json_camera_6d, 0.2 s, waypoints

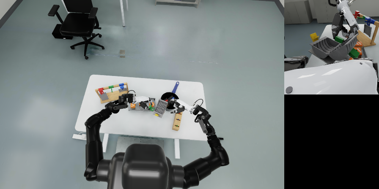R 218 97 1023, -96 19 19, -7 -86 50, 82, tips -50 85 194, -51 196 179, -63 128 153, -84 130 144, -104 131 134. L 66 105 1075, 73 67 15, 51 -67 53, 32, tips 39 124 192, 44 183 194, 56 130 159, 76 134 150, 96 137 141. Camera 1147, 2 -43 -90
{"right": {"position": [0.218, 0.097, 1.023], "rotation": [-0.257, -0.469, -0.845, -0.068, -0.863, 0.500], "gripper": 0.082, "thumb": [-0.050, 0.085, 0.194], "index": [-0.051, 0.196, 0.179], "middle": [-0.063, 0.128, 0.153], "ring": [-0.084, 0.130, 0.144], "little": [-0.104, 0.131, 0.134]}, "left": {"position": [0.066, 0.105, 1.075], "rotation": [-0.458, 0.308, 0.834, 0.513, -0.674, 0.531], "gripper": 0.032, "thumb": [0.039, 0.124, 0.192], "index": [0.044, 0.183, 0.194], "middle": [0.056, 0.130, 0.159], "ring": [0.076, 0.134, 0.150], "little": [0.096, 0.137, 0.141]}}

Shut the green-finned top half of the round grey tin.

{"right": {"position": [0.208, 0.104, 1.030], "rotation": [-0.255, -0.469, -0.846, -0.071, -0.863, 0.500], "gripper": 0.080, "thumb": [-0.050, 0.084, 0.194], "index": [-0.051, 0.196, 0.179], "middle": [-0.063, 0.128, 0.153], "ring": [-0.084, 0.130, 0.144], "little": [-0.104, 0.131, 0.134]}, "left": {"position": [0.066, 0.105, 1.075], "rotation": [-0.458, 0.309, 0.833, 0.513, -0.674, 0.532], "gripper": 0.000, "thumb": [0.039, 0.124, 0.192], "index": [0.044, 0.183, 0.194], "middle": [0.056, 0.130, 0.159], "ring": [0.076, 0.134, 0.150], "little": [0.096, 0.137, 0.141]}}
